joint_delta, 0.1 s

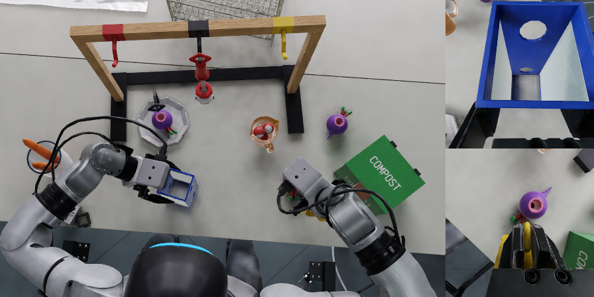R joints -37 -91 19 -34 74 69 18, 225 -191 85, 27 25 -93, 76 -65 5, 6. L joints -37 64 -34 -14 -29 15 -68, 210 71 67, -14 -75 -64, -98 19 0, 54. Camera 86 -43 927, 24 2 -97, 10 -100 0

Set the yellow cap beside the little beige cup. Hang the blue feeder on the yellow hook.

R782423270454628306378494 L500500500500500500500459
